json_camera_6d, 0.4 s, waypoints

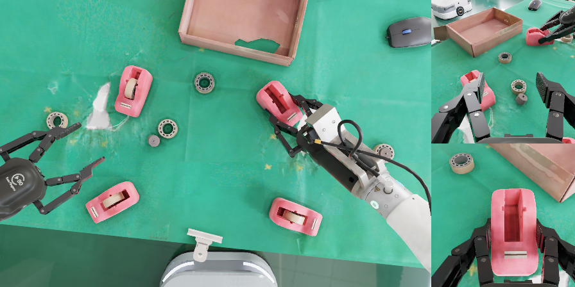R 133 -83 693, -52 -61 60, 77 -64 2, 52. L -211 0 542, 77 -52 37, 57 82 -3, 64. Camera 709, -1 -5 -100
{"right": {"position": [0.133, -0.083, 0.693], "rotation": [-0.368, -0.472, -0.801, 0.770, -0.637, 0.021], "gripper": 0.052}, "left": {"position": [-0.211, 0.000, 0.542], "rotation": [0.291, -0.237, -0.927, 0.570, 0.821, -0.031], "gripper": 0.064}}

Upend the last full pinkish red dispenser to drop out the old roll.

{"right": {"position": [0.132, -0.083, 0.693], "rotation": [-0.367, -0.474, -0.801, 0.771, -0.636, 0.023], "gripper": 0.074}, "left": {"position": [-0.211, 0.000, 0.542], "rotation": [0.290, -0.237, -0.927, 0.569, 0.821, -0.032], "gripper": 0.065}}
